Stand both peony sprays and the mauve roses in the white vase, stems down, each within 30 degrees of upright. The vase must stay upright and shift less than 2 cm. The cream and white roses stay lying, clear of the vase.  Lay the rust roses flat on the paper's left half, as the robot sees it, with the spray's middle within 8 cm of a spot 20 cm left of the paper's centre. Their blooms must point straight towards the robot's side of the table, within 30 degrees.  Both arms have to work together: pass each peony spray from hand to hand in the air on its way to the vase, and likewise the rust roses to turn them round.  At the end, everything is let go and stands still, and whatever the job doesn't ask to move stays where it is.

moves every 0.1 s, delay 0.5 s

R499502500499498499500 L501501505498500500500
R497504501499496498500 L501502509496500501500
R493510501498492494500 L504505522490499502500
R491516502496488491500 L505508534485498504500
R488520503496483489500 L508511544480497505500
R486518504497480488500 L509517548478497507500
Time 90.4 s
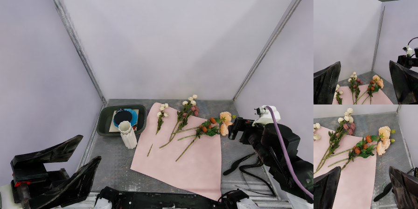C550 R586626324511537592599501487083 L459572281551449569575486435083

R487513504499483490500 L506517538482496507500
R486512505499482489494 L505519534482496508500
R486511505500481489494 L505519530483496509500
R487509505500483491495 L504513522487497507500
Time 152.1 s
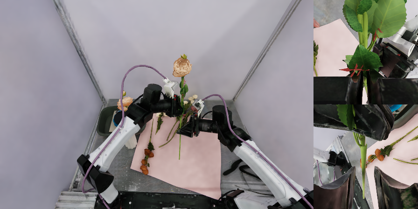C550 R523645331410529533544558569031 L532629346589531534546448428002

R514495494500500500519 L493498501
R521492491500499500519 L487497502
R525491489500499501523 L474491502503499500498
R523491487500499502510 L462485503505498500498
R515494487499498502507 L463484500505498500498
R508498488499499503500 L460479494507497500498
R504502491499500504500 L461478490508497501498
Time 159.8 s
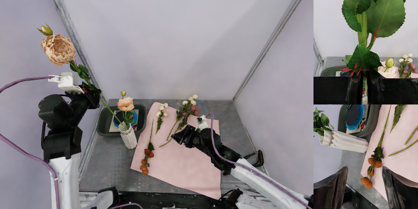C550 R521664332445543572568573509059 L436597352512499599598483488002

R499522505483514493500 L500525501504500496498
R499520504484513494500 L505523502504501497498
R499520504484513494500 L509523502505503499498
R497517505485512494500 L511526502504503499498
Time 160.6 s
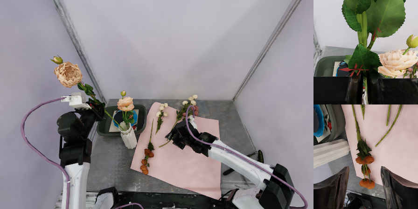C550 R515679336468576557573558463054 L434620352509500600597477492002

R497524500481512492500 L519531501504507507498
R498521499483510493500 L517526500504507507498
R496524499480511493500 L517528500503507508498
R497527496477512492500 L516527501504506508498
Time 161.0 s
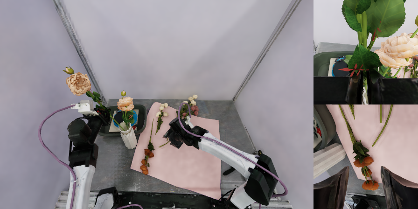C550 R512685338477585548571548449054 L439633353514502599596477487002

R494529498475514492500 L516527500503506508498
R496533497473515490500 L515526500502506507498
R500532493473514490500 L509516500503504505498
R502528492474513490500 L507511501503503504498
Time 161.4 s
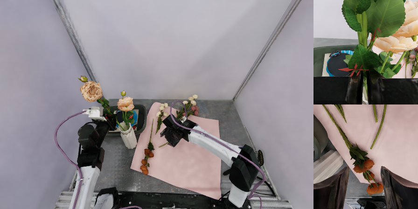C550 R510691340486592536568536436054 L443643353519503598597482482002

R507520491479511492500 L505508501502502503498
R511514492483510493500 L505505500501502502498
R515508491487508494500 L503505500
R515503494491506495500 L503506500
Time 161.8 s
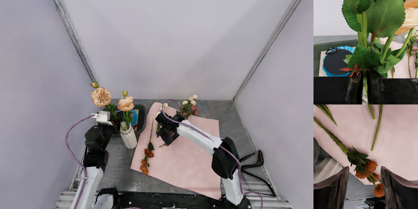C550 R503699342493598518562519424054 L447651353523504597597487478002

R513503497493505496500 L503506500500501501534
R512503498494504496500 L503507500500501501534
R511503499495503496500 L503507500500501501528
R511504500495503496500 L502506500
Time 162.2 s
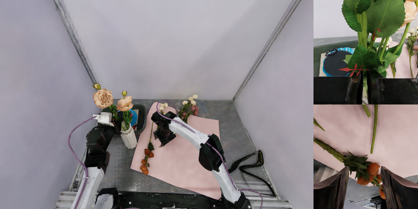C550 R501704341497600505557505418054 L447652353524502597597489476002

R511505500496503497500 L501504500
R508504499497502498500 L501502500
R504501498 L501502500
R501501497 L500501497
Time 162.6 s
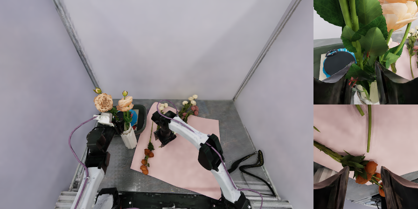C550 R502704340498600503556503417054 L448652353524502597597490476035

R500501497 L499500493
R500501498 L498498484499499500500
L498496476
L497495469499497500500
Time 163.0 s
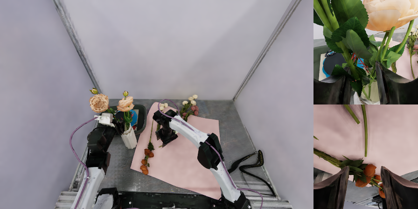C550 R505705340501600499553499416054 L448653353525502597597491476035

R498498500 L496498469497497500500
R498498500 L495504472495497499500
R498498500 L495510482494497499500
R498498500 L495513485493497499500
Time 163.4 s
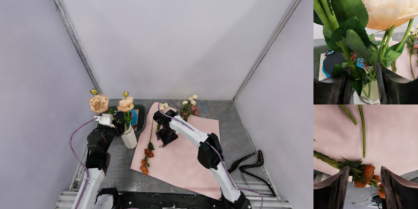C550 R505705340501600498553498416054 L448652351525501597597491475035

R499498501 L495514487493497499500
R499498501 L495512487494497499500
R499498501 L495508487496497499500
R499498501 L494508488496497499500
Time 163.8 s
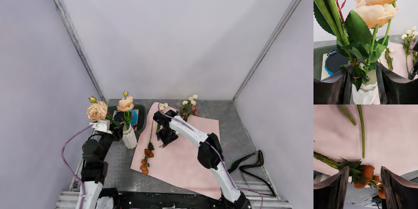C550 R505705340501600498553498416054 L448647342524497597597492476035

R499498501 L494508491496497499500
R499498501 L494508491496497499500
R499498501 L494508491496496499500
L494508492496496499500
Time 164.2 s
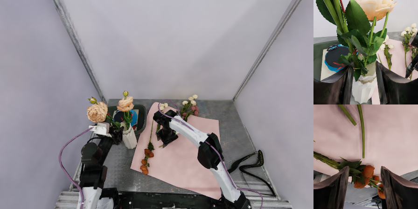C550 R505705340501600498553498416054 L448649339523499597597491477035

L494508494496497499500
L495507497496498499500
L496507498496498499500
L495507498496498499500
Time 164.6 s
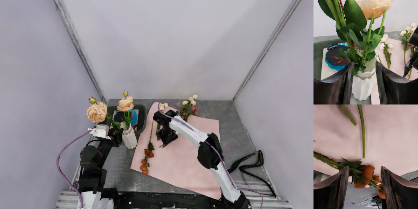C550 R505705340501600498553498416054 L448649336523500597597491477035

L495507499497498499500
L496505499497498499500
L497502499
hold
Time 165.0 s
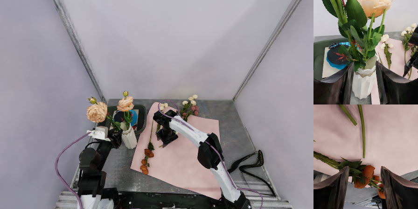C550 R505705340501600498553498416054 L448648335522499598597492478035

hold
L500497499
L500496500
L500496500
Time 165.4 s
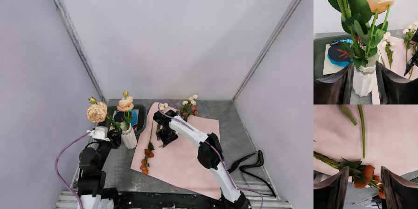C550 R505705340501600498553498416054 L447650335521502598597491480035

L500496500
L500496500
L500496500
L500496500
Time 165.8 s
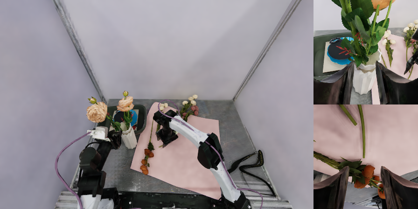C550 R505705340501600499553498415054 L447651334520503598598490480035

L500496500
L500496500
L500496500
L500496500
L500496500
L500496500
L500497500
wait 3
R500503500
R500506500
R499514500500502500481
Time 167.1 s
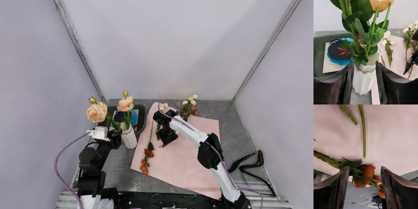C550 R505705340501600499553498415054 L447650334520503598598490480035

R500522499500502499481
R500530497499503499476
R500532499500504499488
R499530500500503500492
R498528501
R498525501
R499525500
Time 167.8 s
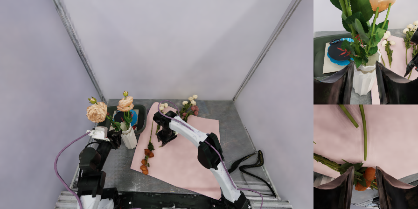C550 R505709340501600498553498415032 L446650334520502598598490480035

R500523499
R501521498
R502518497499502498500
R504518496498502497500
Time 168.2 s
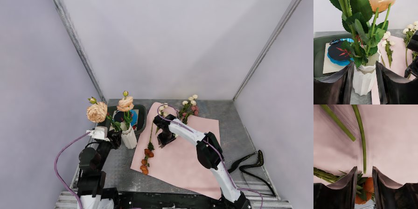C550 R505716340500600499552499414025 L446650334520502598598490480035

R505517495497502497475
R504515495498502497475
R504515495498501497485
R504515495498501497500
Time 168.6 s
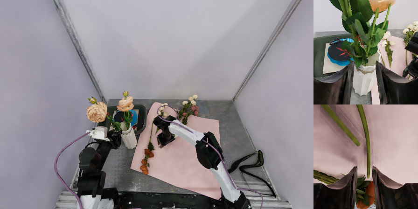C550 R504718341499600501552502414025 L446650334520502598598490480035

R505514494497501497500
R505513495497501497500
R505509495497500497497
R505505495497500497497
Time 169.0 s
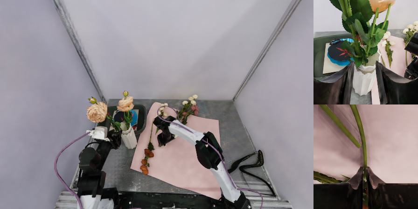C550 R504718341498600501551502414004 L446650334520502598598490480035

R505497495497500497497
R505490495497500497497
R505477495498500497497
R503464497
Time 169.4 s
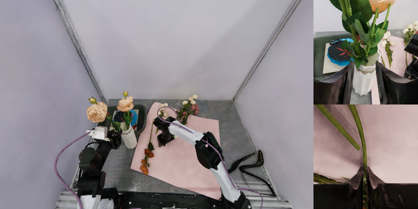C550 R503719341498600501550502414003 L446650334520502598598490480035

R501454499503497502497
R502449497506494504497
R506452493510489506497
R507450491515485510497
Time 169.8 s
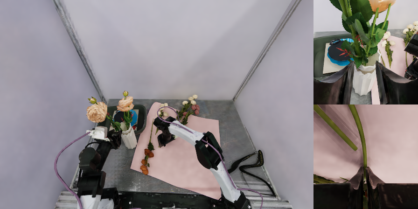C550 R505719340501600499550498413003 L446650334520502598598490480035

R506453492519482513497
R501457497523480515497
R497462502525478517497
R495465504526478517497
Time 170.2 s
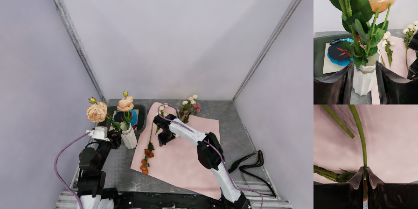C550 R506711339500600499551499414003 L446650334520502598598490480035

R495465505526477517497 L505499498500502500500
R494462506527478518497 L509498497499503500500
R493460506527477519497 L520494492498508498500
R493460505527477520497 L529491488496512497500
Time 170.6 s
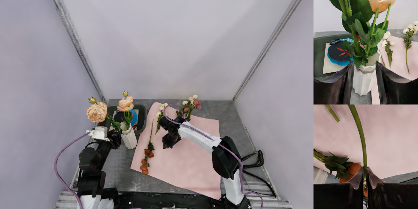C550 R511703332491599510563513423003 L446650334520502598598490480035

R492459505526478520497 L538486484494516496500
R491460505525478519497 L542485482492518495500
R491463509521483517497 L535492485491515496500
R492463510521483517497 L535495488489515496500
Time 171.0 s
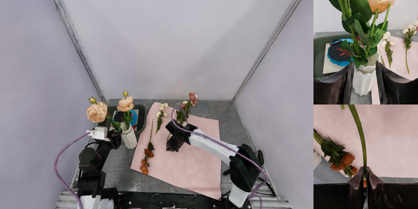C550 R515699328478595524573532440003 L448649334522502598597490479035

R493463508522483517497 L537497489486516496500
R494466507520485515497 L533498490487515497500
R494462506522484516497 L534493491487516497507
R493459506523482517497 L536491491487517497507
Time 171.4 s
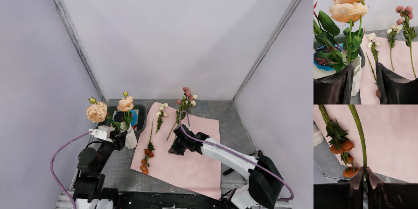C550 R516694324462586533577549460003 L458641329537500593592487464035

R494463506521484515497 L534492491488516498505
R495461505522483516497 L538490493488518498500
R495459504523482517497 L538490494487518498500
R495462504521484515497 L533491494488516498500
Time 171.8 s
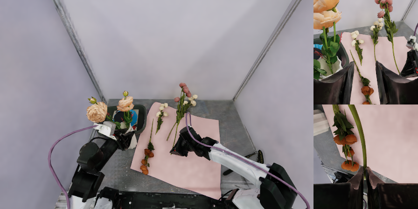C550 R517691323451579537576559475003 L467637327549506587586481453037

R496460503522483516497 L537490497487518498507
R495458502524482517497 L539492498486519498507
R496462502522484516497 L535492496488517498505
R497460500523483516497 L538490498488518498500
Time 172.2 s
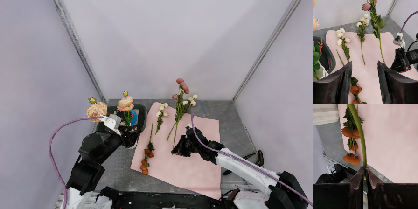C550 R519688321440570538573568491003 L477631327561512578578476443042

R496457499525481517497 L539494500487518498500
R497460500523483515497 L535493500489516498500
R498460499524483516497 L536497503488516498507
R497460498524483515497 L534501501487516499507
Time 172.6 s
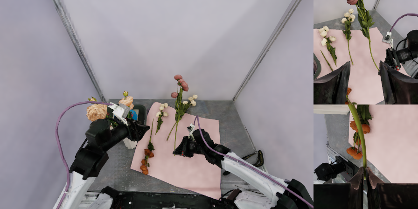C550 R521684319430560537567574506003 L487626330572517567569468435048

R499462497524483515497 L534498502488516499506
R497464499521486513497 L525501498491513499500
R497465500520487512497 L521505495491511499500
R497467500519488511497 L518504494492510499500
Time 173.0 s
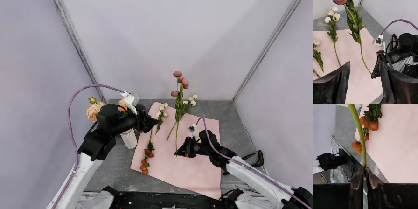C550 R521680317420549535558578522003 L497623333580521557560462430050

R499469500518489510497 L519501496493510499500
R499470501518490510497 L519503497493509500500
R499471501517491509497 L516505496492509500500
R499472501516492509497 L514504494493508500500
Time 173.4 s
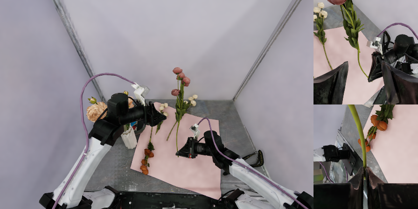C550 R522676315414540531549580534003 L504622337585524547553456427056

R499473501516493508497 L513503494494508500500
R499473501516493508497 L513504494494507500500
R500473502516493508497 L513504494494507500500
R500474503515494508497 L511505493494507500500
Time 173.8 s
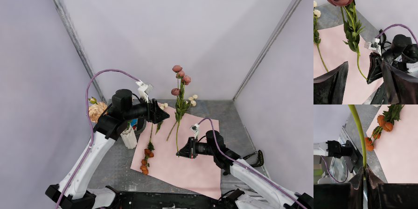C550 R522674314410535527544580541003 L508621339587525542549453426056

R499476503514495507497 L509505492494506500500
R499477503513495506497 L507505491495505500500
R498477503513495506497 L506504490496505501500
R498477503513496506497 L506504490496505501500
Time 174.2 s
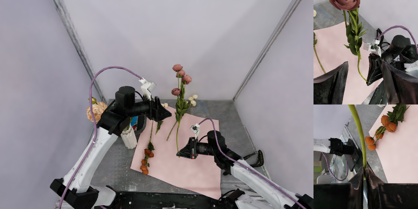C550 R522673313409532526540580545003 L511621341589525539546452426056

R498479504512497505497 L506504490496504501500
R498482504509498504497 L505504492497504501500
R499488503506499503497 L503505495497503501500
R499493503503500501497 L501503498
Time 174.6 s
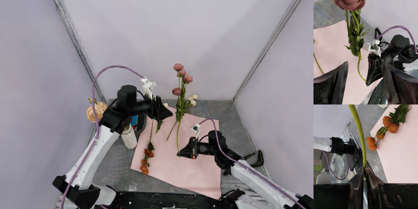C550 R523672313408530525538579547003 L511621341589525538545450426056

R499496503
R499498502
L499498501
L499498501
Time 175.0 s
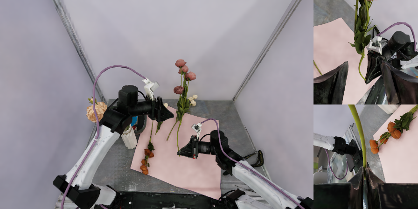C550 R523668313406524524534576555003 L513622338590527534543448426056

R500503500 L499498501
R500503500
R500502500
R500502500
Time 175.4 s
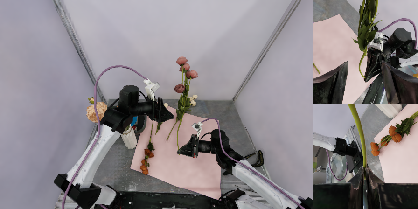C550 R522666314406522525533575557003 L513622338590528532542447426056

R500503500
R500502500
hold
hold
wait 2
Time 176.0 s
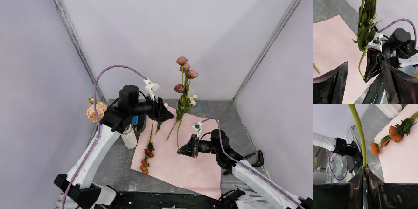C550 R522667314406523525533575557003 L513622338591527532542448426056

hold
hold
L503501502
L507502503
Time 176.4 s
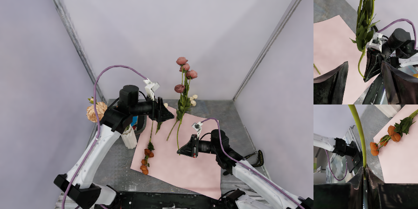C550 R522667314406524525534575556003 L513622338591527532542448426056

L515504507501499500500
L523506511
L532507515503499500500
L536507519503498499500
L534505521504497499494
L531503520504497498494
L523499517504497498495
L517496513504497498500
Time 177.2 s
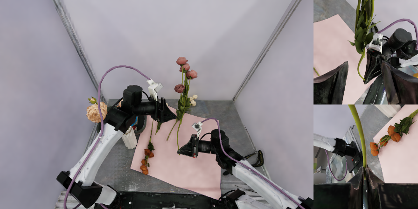C550 R522667314406524525534575556003 L518624339591529530542448425056

L510494509503497498460
L506494507503497498460
L504495505502497498461
L503496505502497498488
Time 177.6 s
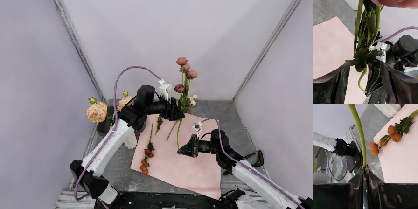C550 R522667314406524525534576556003 L528628343591529530541449425050

L502496506502497499490
L502496506502497499492
L502496505502498499492
L502496505502498499492
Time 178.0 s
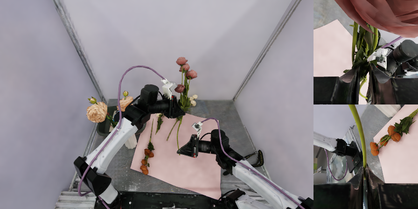C550 R522667314406524525534576556003 L530628344591528531541449424010

R500500500500499500529 L502496505502498499493
R500500500500499500529 L501496505502498499493
R500501500500499500525 L500497503
R500502499 L499499498
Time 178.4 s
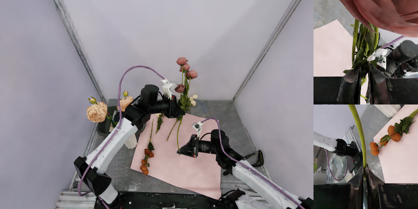C550 R522667314406524525534576556003 L530628344591528531542449425008

R500502499 L499500496
R500502499 L499501496
R500501499 L499501496
R503500498 L499501496
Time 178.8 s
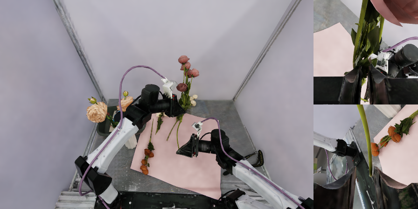C550 R522666314406523525534575556031 L531627346590527535544451425006

R507499498 L499501496
R515497496500500500518 L494500496
R522496495500501500518 L488498497
R525495492500501500523 L475491495502500501494
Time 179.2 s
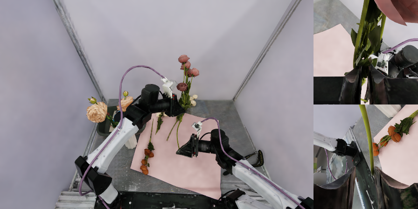C550 R522667314406523525534575556031 L531627347590526535544451425006

R524496490499500500512 L463485494505498501494
R517502490497499499508 L463484494506498501494
R511505491496500500500 L462478489509497502494
R507504493497502501500 L464480486510497504494
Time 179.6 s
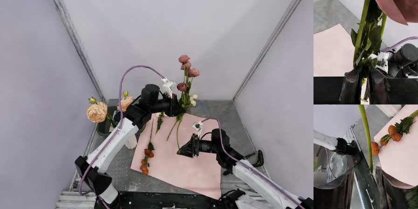C550 R525666315406523525533575557048 L531627346590526534543450424006

R506501494498504502500 L461483487510496505494
R505503496498504502500 L468490491507497505494
R504499498499507504500 L467487489509495505494
R503498501499510506500 L468485486510495506494
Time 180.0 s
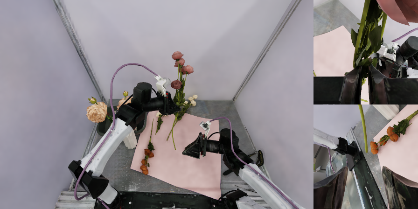C550 R530663313406521526532574559059 L522620346590522538544454423006

R503495502500513507500 L463480484513493506494
R503494504500511506500 L467483488511493505494
R502492506501512507500 L465481487512492505494
R501493506501513508500 L465482487512491506494
